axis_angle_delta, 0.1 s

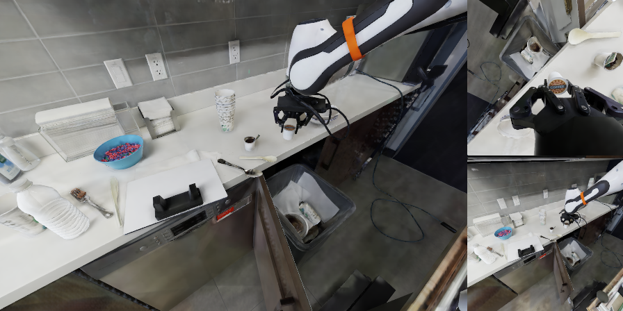R 636 -6 76, 8 -8 -99, 71 70 0, 50. Camera 245 466 451, 67 -37 -65, -52 -85 -5

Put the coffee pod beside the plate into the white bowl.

position: 0.3 0.3 0.6; rotation: 0.20 0.56 0.80 1.0; gripper: 2.4
